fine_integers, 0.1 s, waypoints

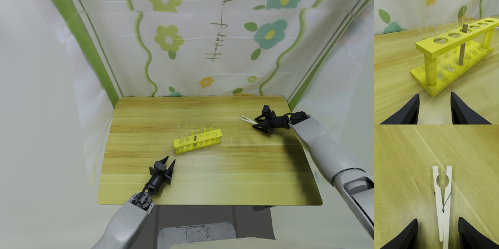R 624 -344 20, 40 63 -67, 84 -55 -1, 44. L 441 109 63, 83 -51 -22, -53 -85 -1, 34. Base. Head -5 60. Camera 163 54 865, 49 -4 -87, -8 -100 0
62379,-34404,1984,-22509,-12105,-9934,4384,44077,10948,6310,21330,-6110,17130,3383,0,0,0,-810,10520

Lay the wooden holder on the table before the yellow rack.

62395,-34457,1457,-22522,-12099,-9930,4508,44079,10945,6311,21350,-5989,17143,3448,-26,-27,-4,-810,10525
